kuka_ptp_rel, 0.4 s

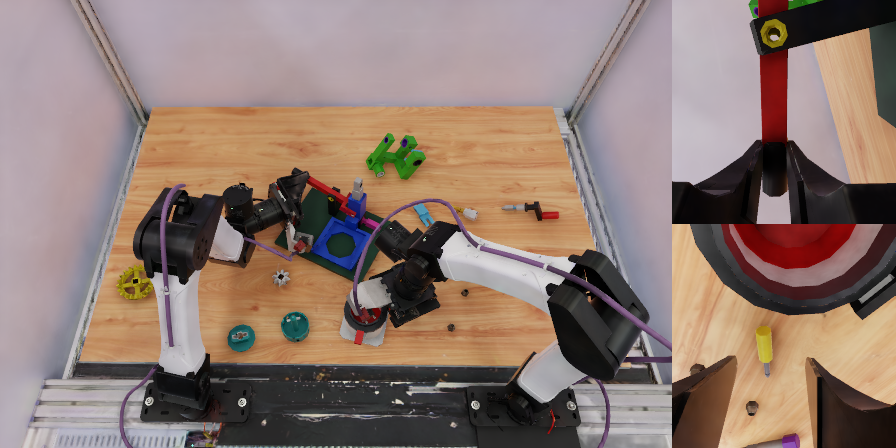R joints 47 90 57 -50 -9 -70, 193 -103 60, -3 20 -98, 88 47 6, 53. L joints -11 122 44 67 45 110, 459 116 97, 54 -83 -13, 11 22 -97, 18. Camera -172 22 954, 52 2 -86, 1 -100 -2

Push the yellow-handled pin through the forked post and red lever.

R: PTP_REL {A1 -0.18, A2 -0.02, A3 -0.02, A4 0.06, A5 -0.28, A6 -0.29}
R: GRIP(54.2)
L: GRIP(2.6)
